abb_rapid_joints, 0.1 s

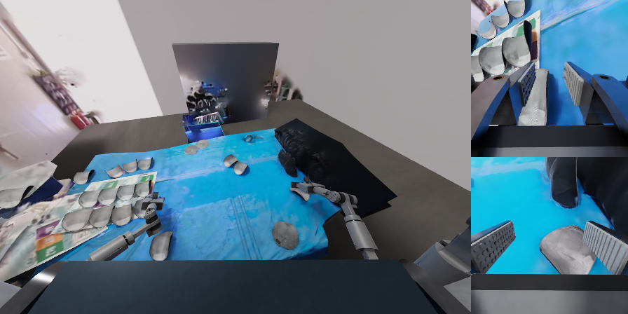R joints -99 96 111 -100 25 46 -13, 592 -433 128, 73 1 -69, 2 -100 1, 81. L joints 82 96 -66 -72 41 64 -59, 507 518 89, 62 46 -64, 19 -88 -44, 36. Torso joints 257. Base. Camera 57 -2 869, 73 0 -68, 0 -100 0
T_ROB_R: MoveAbsJ [-99.1,95.9,111.2,-99.8,25.2,45.9,-13.0], vmax, fine, tool0;
T_ROB_R: g_MoveTo 80.6;
T_ROB_L: MoveAbsJ [81.9,96.2,-66.2,-72.4,41.2,63.9,-58.7], vmax, fine, tool0;
T_ROB_L: g_MoveTo 36.3;
Set_torso [257.0];
Set_base [0.0,0.0,0.0];

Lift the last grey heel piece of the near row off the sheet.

T_ROB_L: MoveAbsJ [83.6,94.8,-65.2,-67.8,43.8,58.3,-63.2], vmax, fine, tool0;
T_ROB_L: g_MoveTo 38.8;
Set_base [0.0,0.0,0.1];
